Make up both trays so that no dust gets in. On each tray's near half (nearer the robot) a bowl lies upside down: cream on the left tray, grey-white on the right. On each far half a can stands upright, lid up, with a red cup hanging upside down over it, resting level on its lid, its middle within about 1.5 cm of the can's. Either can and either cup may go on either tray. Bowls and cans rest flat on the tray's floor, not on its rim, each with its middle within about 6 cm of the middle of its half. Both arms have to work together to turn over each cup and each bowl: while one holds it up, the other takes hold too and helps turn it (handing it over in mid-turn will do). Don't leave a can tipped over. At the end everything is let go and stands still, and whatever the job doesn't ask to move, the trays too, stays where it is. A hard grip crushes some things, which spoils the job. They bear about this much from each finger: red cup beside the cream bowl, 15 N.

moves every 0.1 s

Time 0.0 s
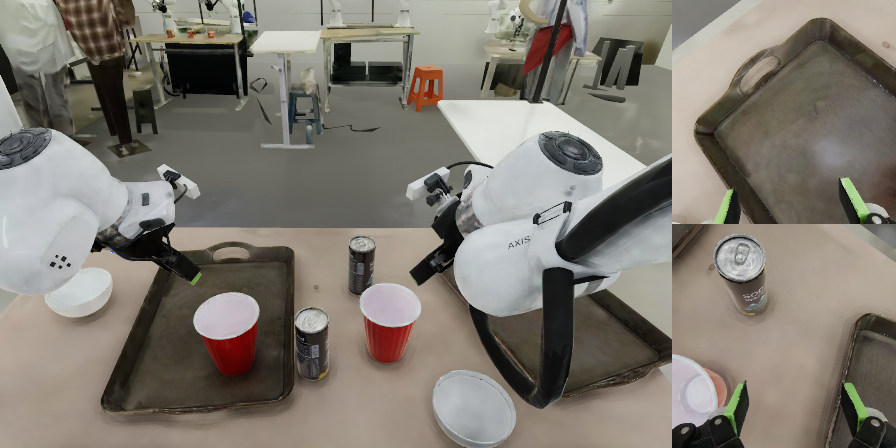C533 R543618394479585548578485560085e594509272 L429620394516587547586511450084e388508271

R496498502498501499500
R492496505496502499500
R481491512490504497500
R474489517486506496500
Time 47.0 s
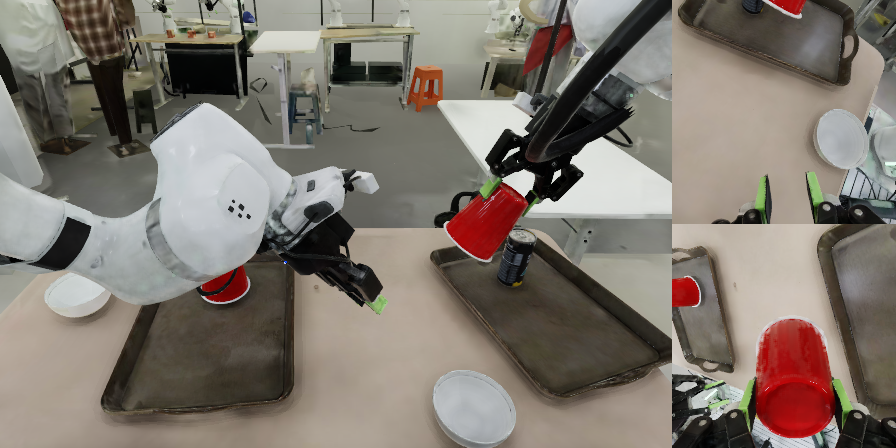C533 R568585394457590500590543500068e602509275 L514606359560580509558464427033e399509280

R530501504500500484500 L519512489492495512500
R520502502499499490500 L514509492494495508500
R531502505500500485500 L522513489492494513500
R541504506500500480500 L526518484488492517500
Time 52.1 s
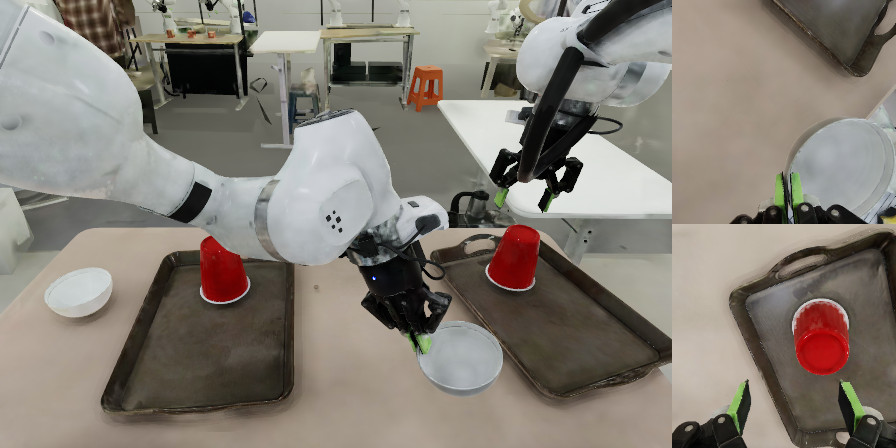C533 R584599415484599500599516501076e595512296 L530617352543589488576457452004e414515294

R458478482499500523474 L473474522500500475496
R455479480500500525484 L473473523500500475496
R453480478501500526494 L474471522499500475496
R454480479500500526500 L474472522499501474496
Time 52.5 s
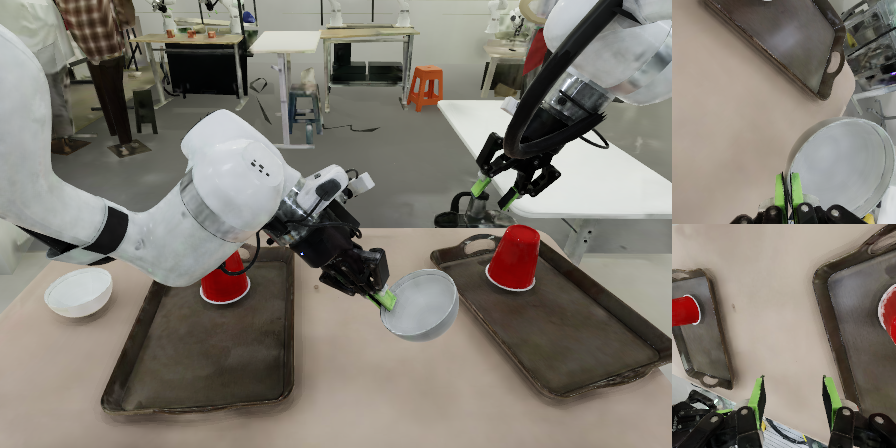C533 R565589407449586500586551500055e597510288 L518606362572568488556433452004e404511289

R454480480500500527500 L474471523500501474496
R454480481500500527500 L474470523500500474496
R454479479501500526500 L473470523500500475496
R454478479501500526500 L473470524500500474496
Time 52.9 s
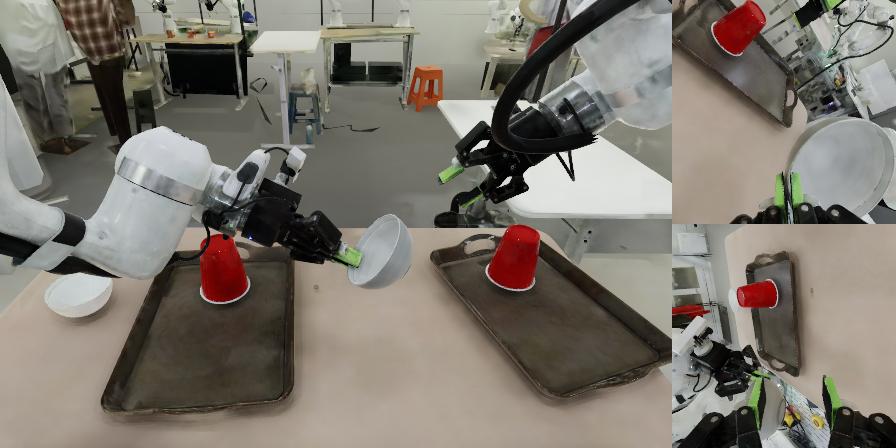C533 R545580398420560499560580500055e599509283 L506595373592538489528417452004e399510290

R454478480500501526500 L474471524500500474496
R455480480500501526500 L474472524501501475496
R455479481501500526500 L475471524501501476496
R455479481501500526500 L475470525500500475496
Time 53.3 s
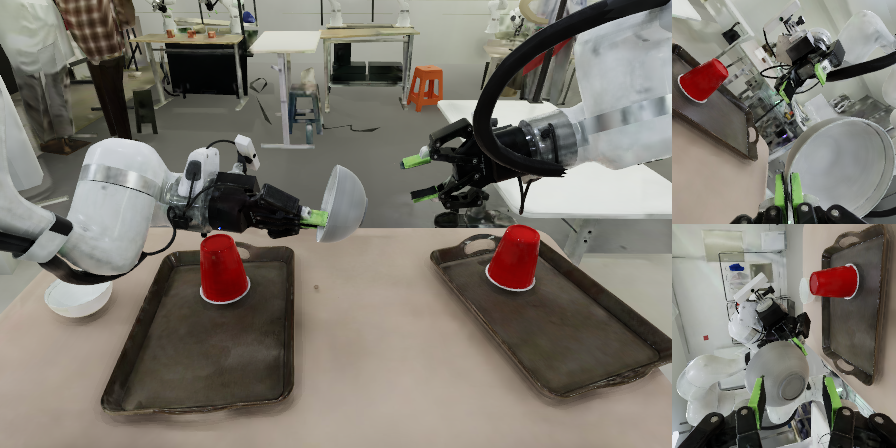C533 R527572391405530499530595500055e600509279 L496585383599507488501412452004e397512297

R458482484500501522500 L479476521500500479496
R459486486500501518500 L483480517500500483496
R466489491500501512500 L490483511501500489496
R473493495500501508500 L493488507501500492496
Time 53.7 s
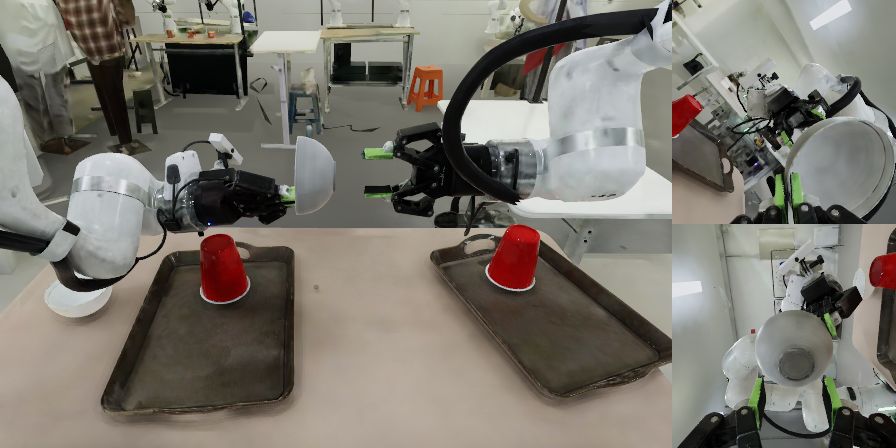C533 R509565384400502499502600499055e598509280 L488578390598482489479415452004e397516307

R484497500500501504500 L497493502500500496496
R489500500 L499494501
R496500501 L501495500
L501495500
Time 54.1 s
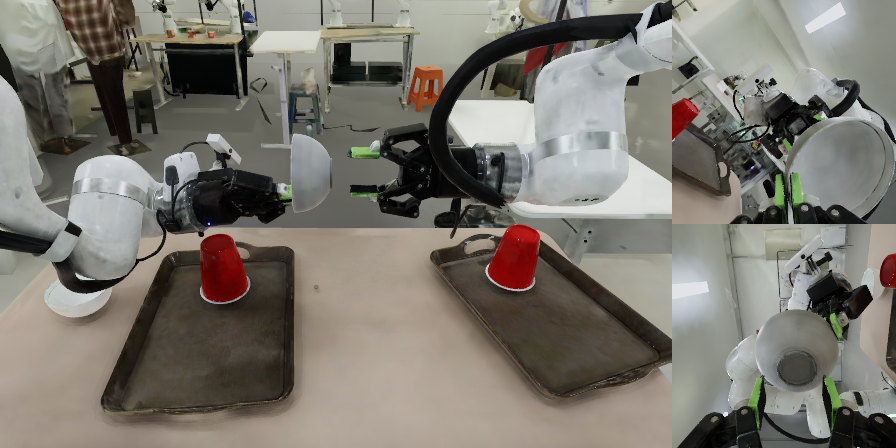C533 R505565384400500500500600499055e597509281 L487577391597480489477415452004e397516308

L501495500
L500495500
L500496499
hold
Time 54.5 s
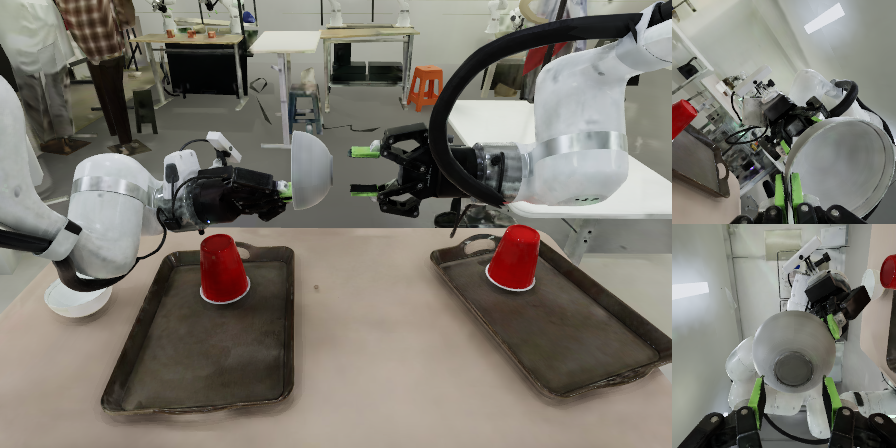C533 R505565384400500500500600499055e597509281 L487576391597479489476416452004e397516308

hold
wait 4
R495500500
R489500500
R486500500
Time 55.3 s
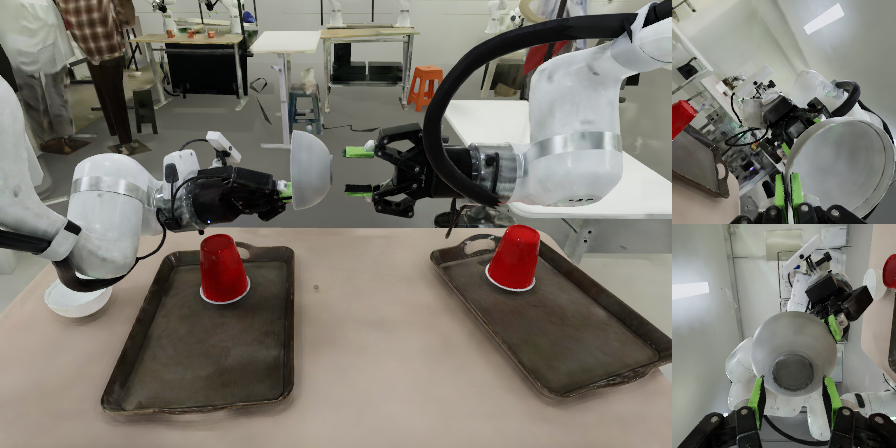C533 R502565384400500500500600499055e597509281 L487576391597479489476416452004e397516308

R488500501
R491501502
R491501502
R489501502
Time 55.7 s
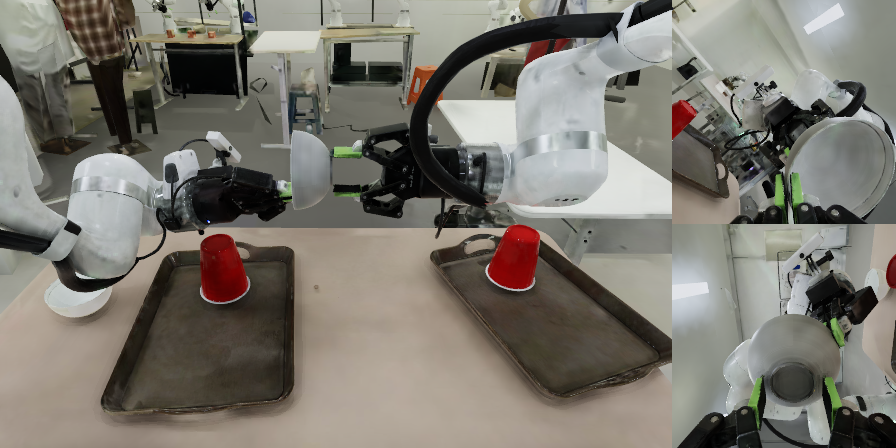C533 R498565384400500500500600499055e596509282 L487576391597479489476416452004e397516308

R488500501
R491500501
R494501501
R495501501
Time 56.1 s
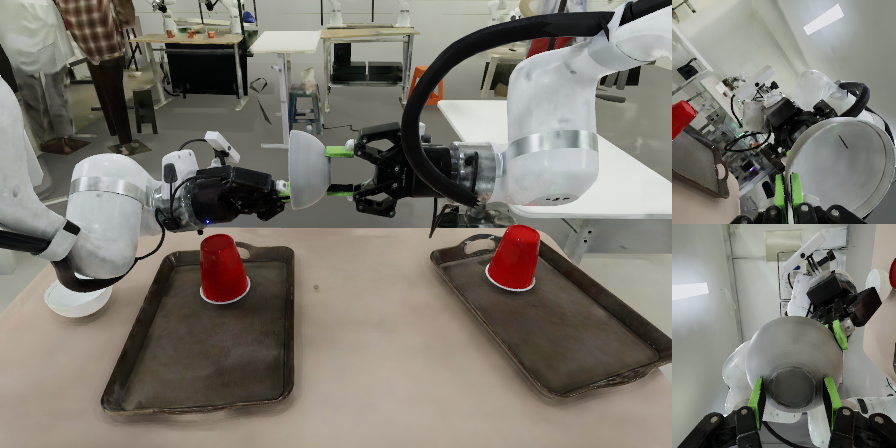C533 R496565384400500500500600499055e595509282 L487576391597479489476416452004e397516308

R495501501
R495501501 L502501499
R495501500 L502501499
R495501501500499500473 L503500499
R495500501501499500473 L503500499
R496501501500499500475 L503500499
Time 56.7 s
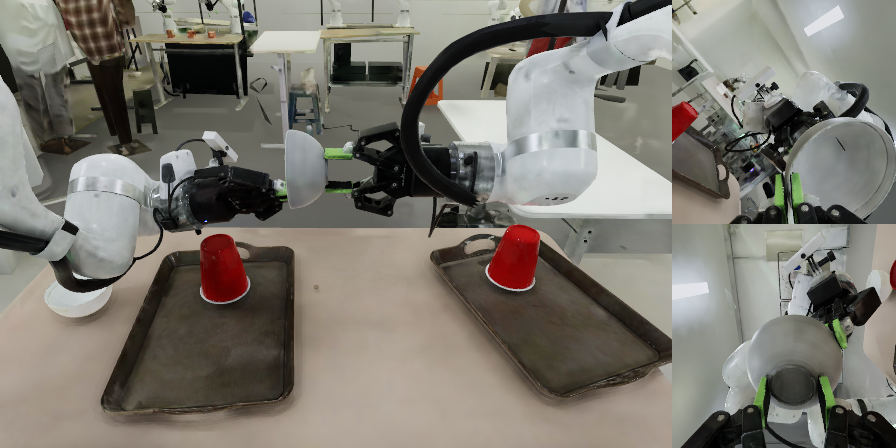C533 R496565385400500500500600500047e595509283 L486576391597479490476416452004e397516308

R496501500500499499481 L505501498
R496501500500499499482 L505501497
R496501500500499499482 L505501498
R496501500 L505501498
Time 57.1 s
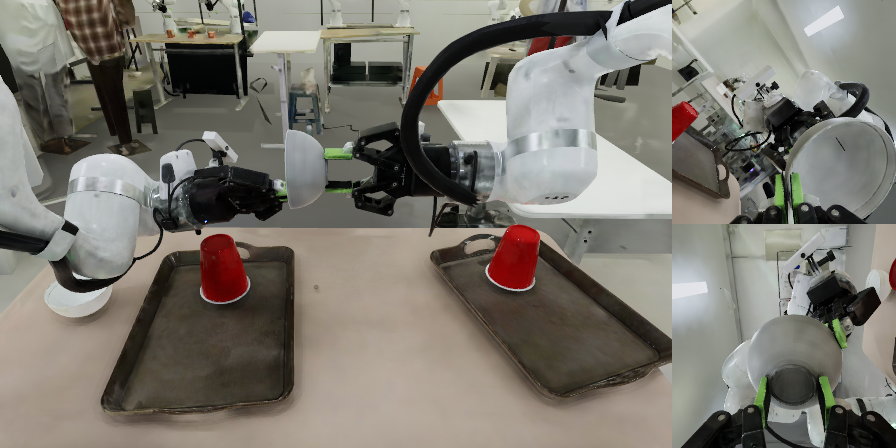C533 R496565384400500500500600500047e595509283 L486576391597479490476416452004e397516308

R497501500 L505501498
R500500500 L505501498
L505501498
L505500498
L504500498
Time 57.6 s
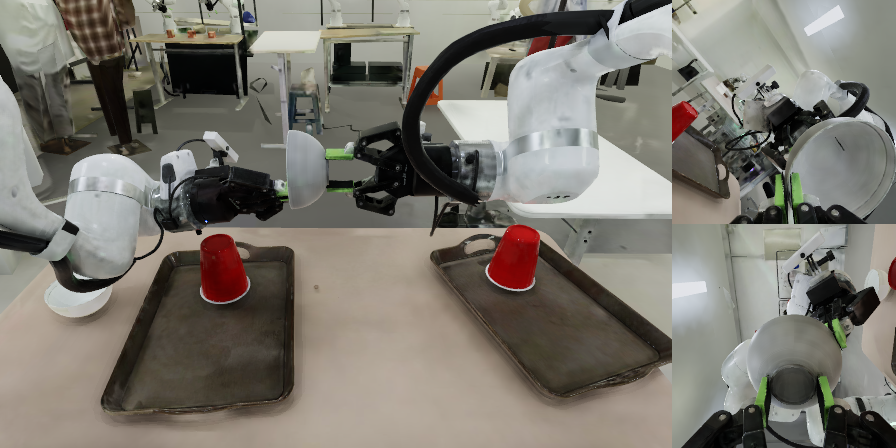C533 R497565384400500500500600500045e595509283 L486576391597479490476416452004e397516308

L504500498
L504500498
L504500498
R498500500 L504500498
R498500500 L504500498
R498500500 L504500498
R498500500 L504500498
R498500500 L504500498
R498500500 L504500498501501501525
R498500500 L504501498501501501525
R498500500 L504501498500501501524
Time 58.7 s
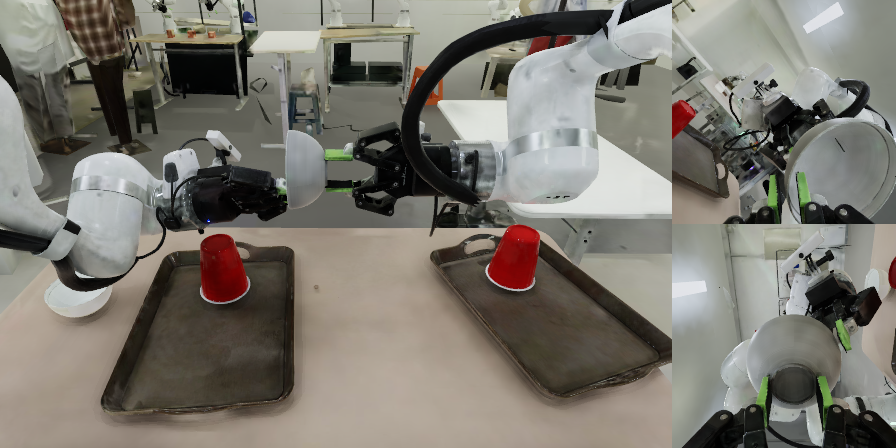C533 R496565384400500500500600500044e595509283 L487576391597479489476416452019e397516307

R499500501500501500485 L499502501500500500515
R500500501500501500485 L498500501500500500506
R500500500500500501485
hold
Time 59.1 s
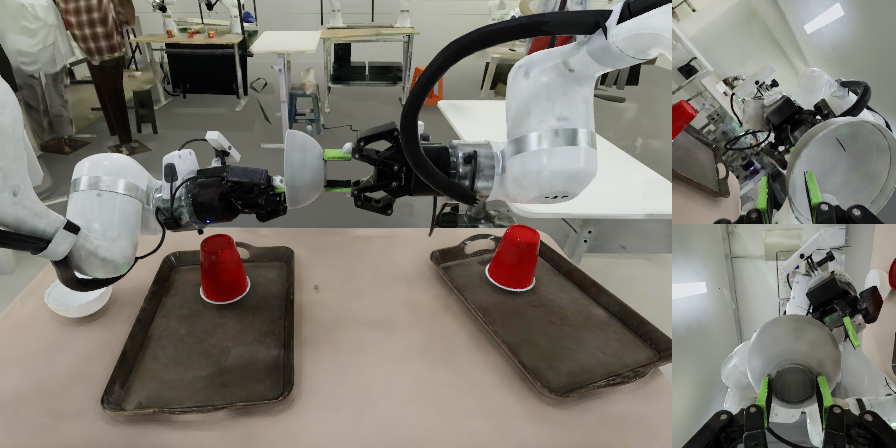C533 R496564384400500500500600500044e595509283 L487576391597479489477416452030e397516308

hold
hold
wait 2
R503500499 L496501500
R507500500 L492502501
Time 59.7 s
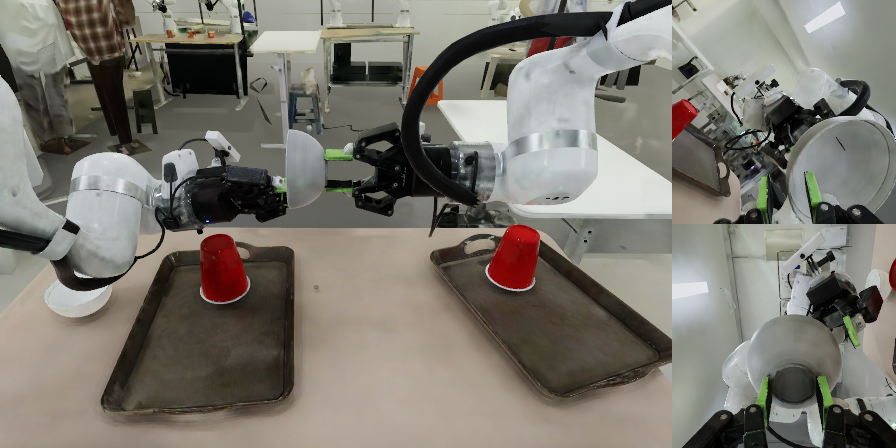C533 R497565385400500500500600500044e595509283 L486576391597480489477416452030e397516308

R518502499500500497490 L481505502
R527505498500500495490 L473507502500500502500
R540510496500500490490 L459512503500500508500
R546516495500499486490 L452514504500501512500
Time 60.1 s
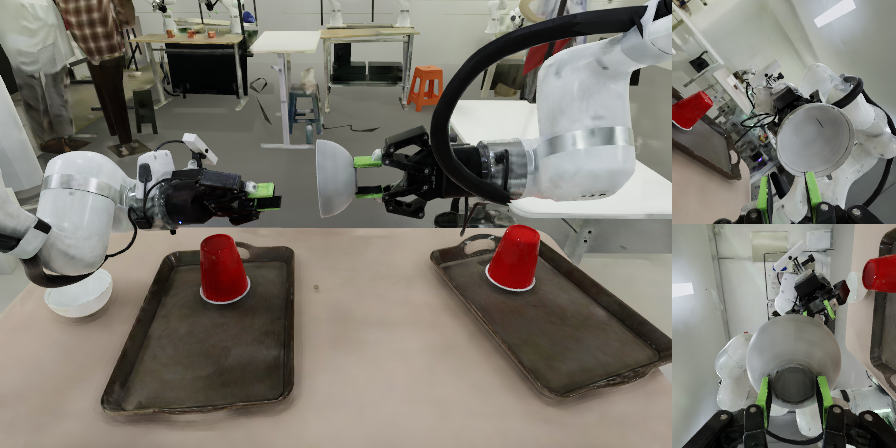C533 R510568384401510500510599500044e599509278 L473581393599488489484414452030e394516307

R553522494499499480490 L444517504500501518500
R555526493499500477490 L442522505500501523500
R556529493500500475490 L440522506500500526500
R557529493500500475490 L440521505500500526500
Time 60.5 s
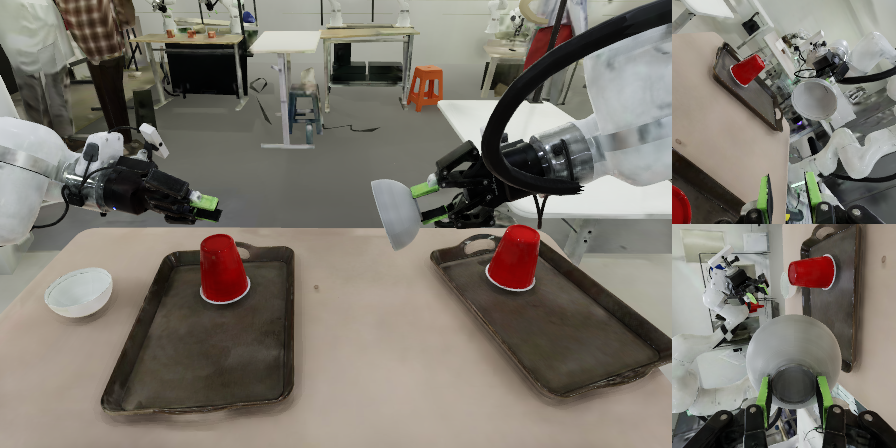C533 R533580382410543500543590500044e602509270 L447590396597522489514414452030e388513302

R557530494499500474490 L440524505500501526500
R557529494500500475490 L440524506500501525500
R557528494500500475490 L439523506500501525500
R558529494500500475490 L439523505500500526500
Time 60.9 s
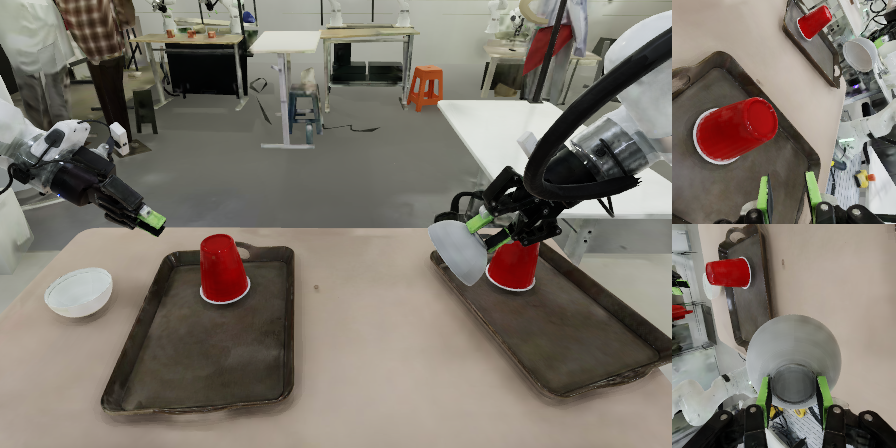C533 R558593380431573500573569500044e602510265 L420601398581558489546426452030e386512299

R557529494500500474490 L439522506500500526500
R557529495500500474490 L439523506499500526500
R557528495500500474490 L438524506499500526500
R558528495500500475490 L439523507500501526500
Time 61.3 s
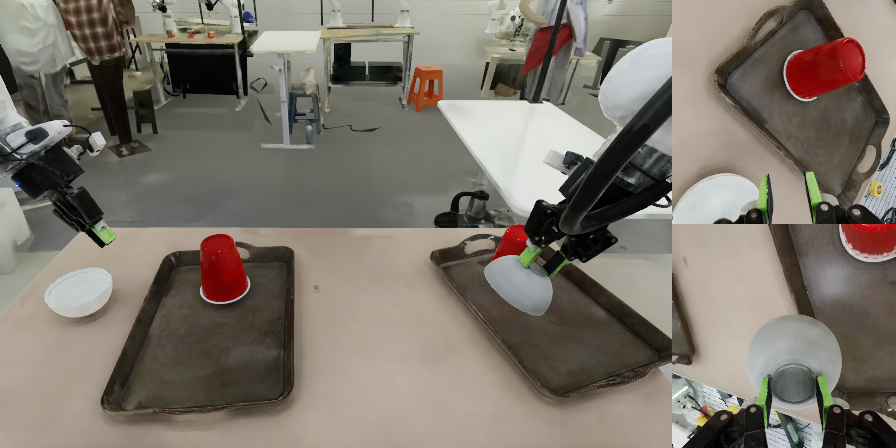C533 R583605378463593499593537501044e600510263 L393610401552585489572449452030e385513300

R556529495500500476490 L443524505500501524500
R554529495500501476490 L446527505499500522500
R544531497501501480490 L459526504499500517500
R534533499501500485490 L470524503500500513500
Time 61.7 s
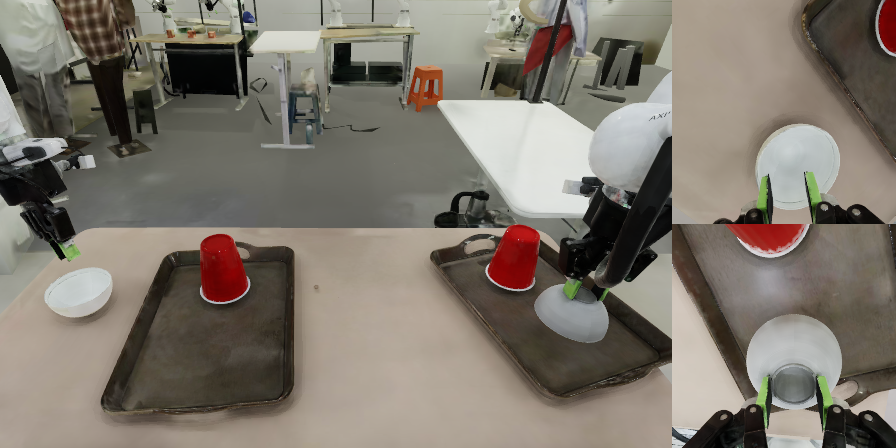C533 R603618376493600499600507501044e598509264 L372621403525596488583472452030e385514303

R521532500501500491490 L485517501500500507500
R512529502500500495490 L494513499
R503520502 L499506499
R502515502 L500502500
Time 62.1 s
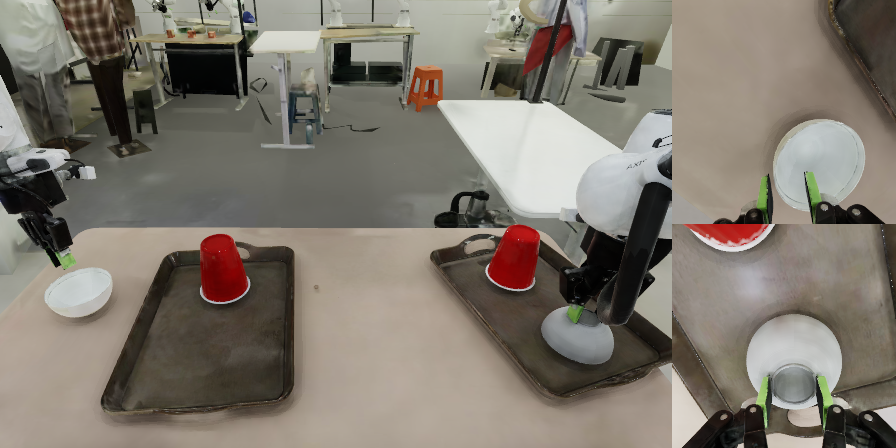C533 R608629376499600499600501501044e597509270 L369625404521597488584476452030e385515305

R501508502
R501504501
R501501502501500499518
R501500502501500499518
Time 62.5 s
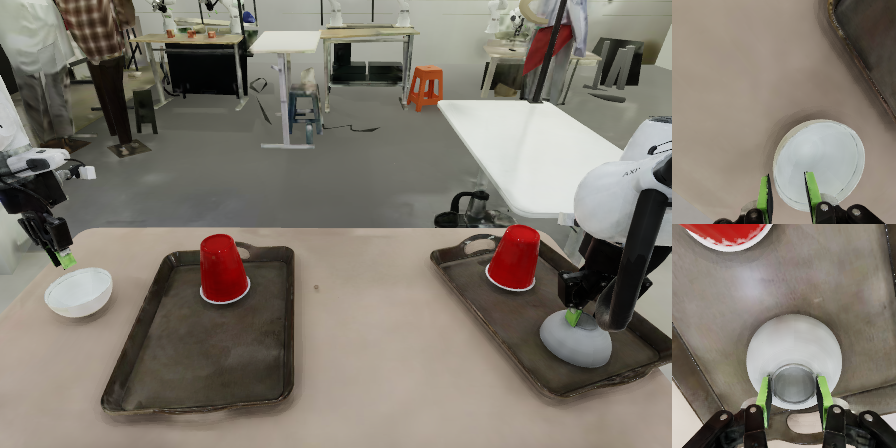C533 R608631376499600499600501501048e597509271 L369625404521597488584476452030e385515305

R501500501501500499517
R501500501500500499508
hold
hold
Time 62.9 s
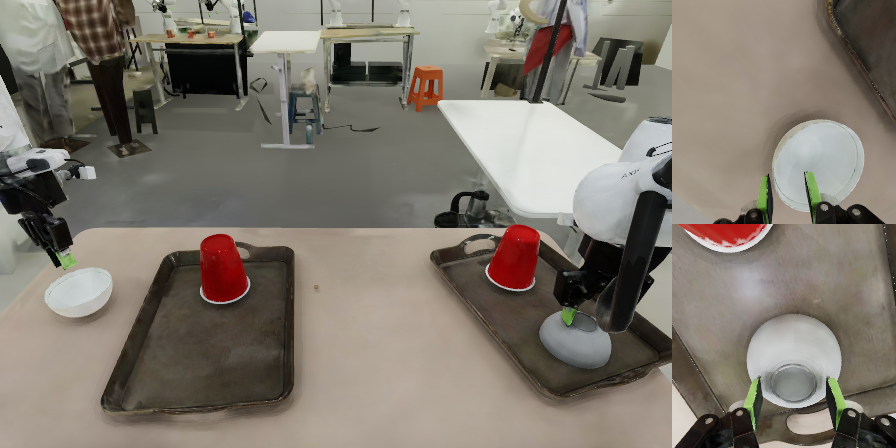C533 R608631376500600500600500501061e597509271 L369625403521597488584476452030e385515305

hold
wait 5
R500494500 L498501500
R500488500 L496501499
R500473499 L493505498
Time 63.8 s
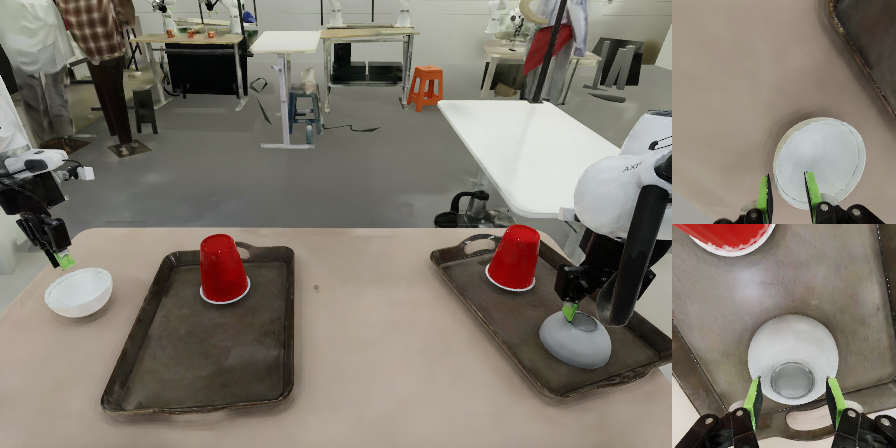C533 R608628376500600500600500501061e597509270 L368626403521597488584475452030e385515305

R500463498 L493509498
R500458498 L493514499
R500461498 L495516499
R499473499 L497515498
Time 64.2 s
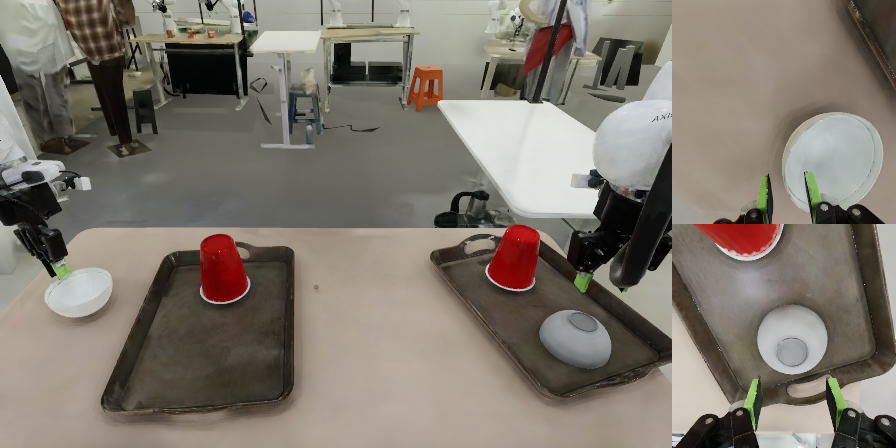C533 R608612376500600500600500501061e597510262 L366631402521597487584475452030e384515307

R499483499 L500514499
R499494499 L501510500500500501470
R500498499 L501507501500500501470
L500502501501500500473
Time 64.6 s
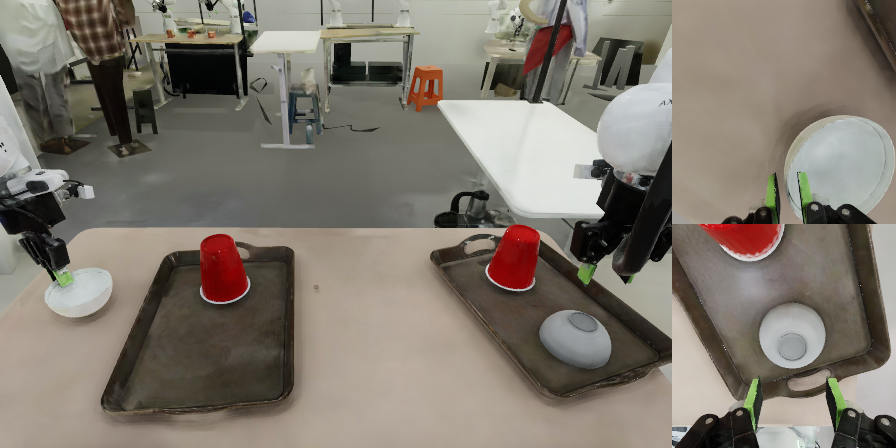C533 R608609376500600499600500501061e597510261 L366635401521597487584476452013e385516308

L499500500501499500483
L500500500500499500492
hold
hold
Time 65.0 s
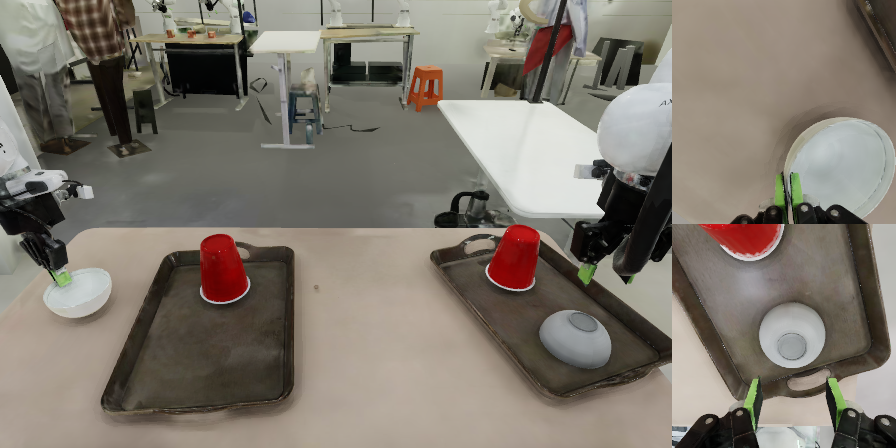C533 R608609376500600499600500501061e597510261 L366635401521597488584475452004e384516307

hold
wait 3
R494498500500500503500 L499495500
R489496501500500505500 L499490500
R479490502500500510500 L506480499500500498496
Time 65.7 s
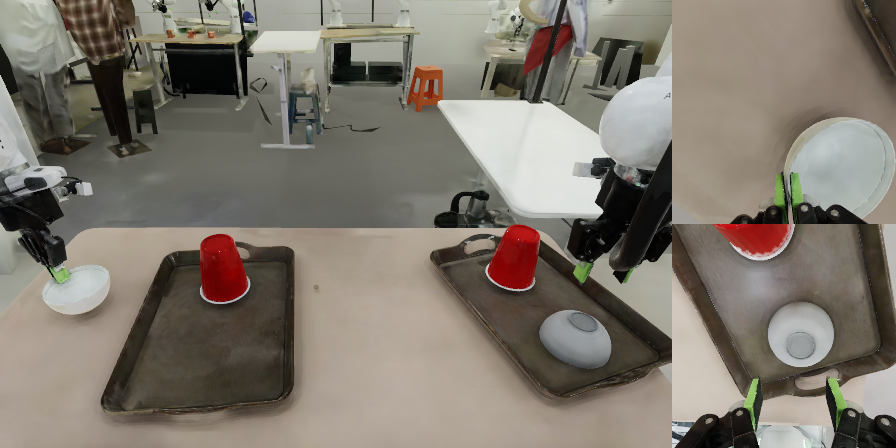C533 R604608376494600500600506501061e597510260 L366632402521597488584475452004e384515307

R470486503500500514500 L512474498500500496496
R459481504500500520500 L525470497500500491496
R452478505500500522500 L534469496500500487496
R449477505500500524494 L547472495501500483496
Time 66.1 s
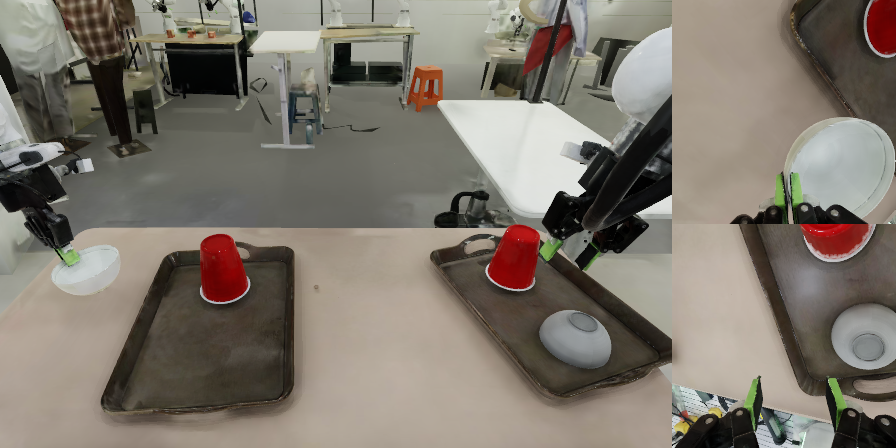C533 R586599377465594500594535500060e600510260 L378620401535593488580463452004e384513302

R449477506500500524494 L553475495501500480496
R449478506500500525500 L559478494500500478496
R449477507500500524500 L559478494500500478496
R448477507500500524500 L559477494501500478496
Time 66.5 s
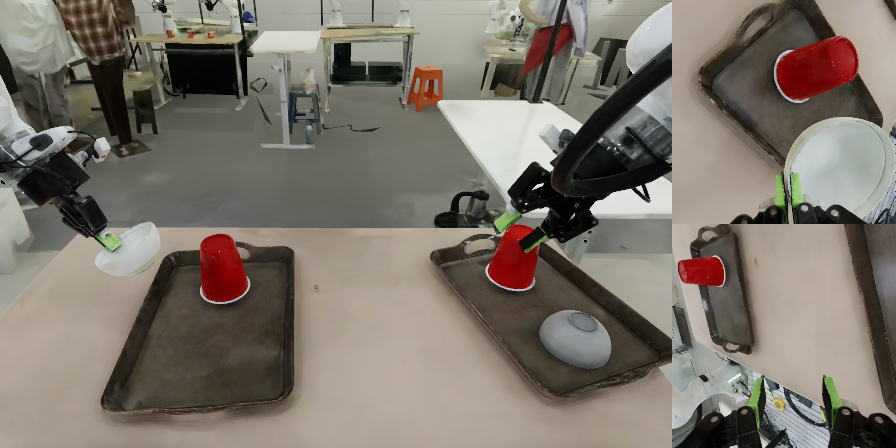C533 R567590379437578500578563500055e602510262 L400611399559580487567443452004e385512299

R449477507500500524500 L559477494501500478496
R449478507500500524500 L558477494501500478496
R450479507500500524500 L559477495500499478496
R449478507500500524500 L558476494500499478496
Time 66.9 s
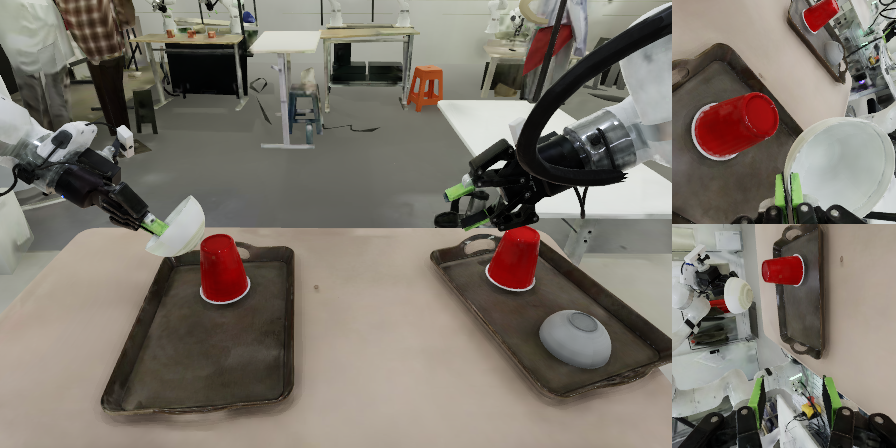C533 R542578381411546499546589500055e604509267 L428600396584553488542423452004e386512298

R450478507500501524500 L558477494501499478496
R450478507500501524500 L558476495501499478496
R450479506500500523500 L558477495501499478496
R453483506500500519500 L558477496500500478496
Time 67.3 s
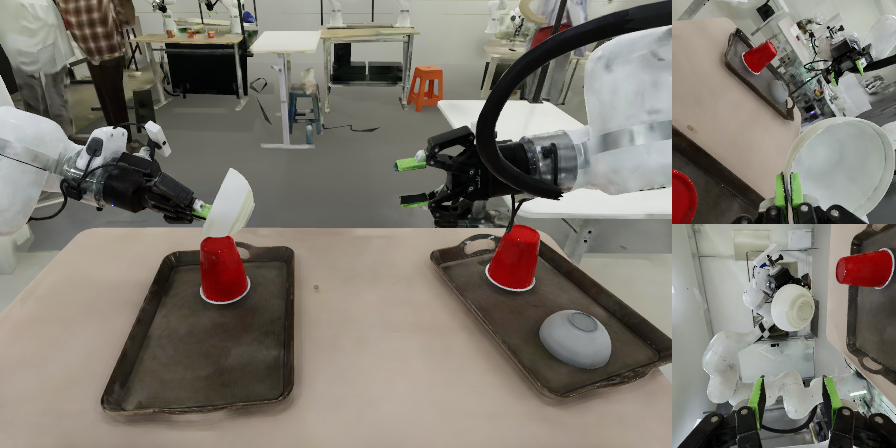C533 R520568383401513499513599500055e602509275 L453589393596524488515414452004e389512299

R457487506500501515500 L557478496500499478496
R466491504500501510500 L556478496500499478496
R473495503500500506500 L555478496500499479496
R484498504 L546481497501499482496
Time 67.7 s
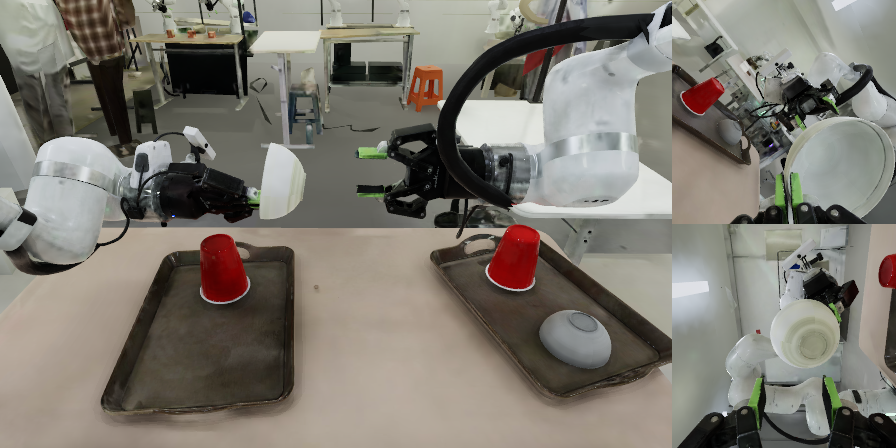C533 R507565384400499500499600500055e599509280 L477580391599493488488413452004e394514304

R490500503 L538485499500499485496
R497502502 L523489500500499490496
R498502501 L515493501500499494496
R499502501 L505496501
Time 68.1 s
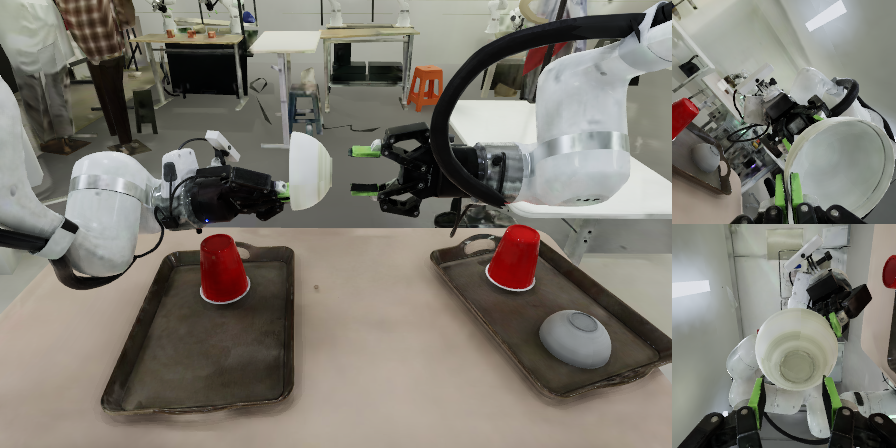C533 R505564384400499500499600500055e598509281 L487576391597480488477416452004e397516308

R499502501 L502498500
hold
hold
hold
hold
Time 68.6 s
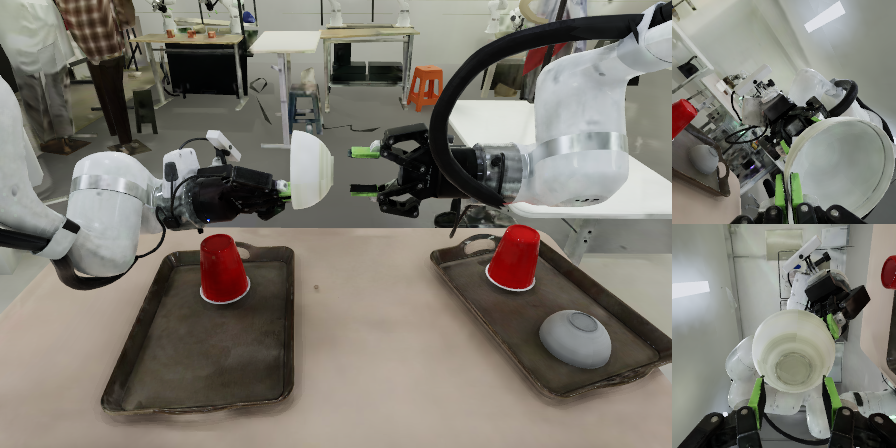C533 R505565384400499500499600500055e598509281 L487576391597480488477416452004e397516308

hold
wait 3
R495500500
R489500501
R486500501
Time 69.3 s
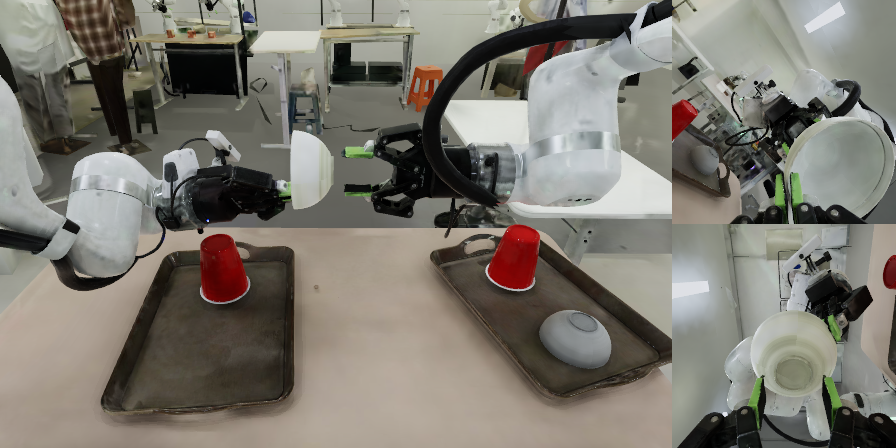C533 R502565384400500500500600500055e597509282 L487576391597480489477416452004e397516308

R488501501
R492500501
R491500500
R490500501
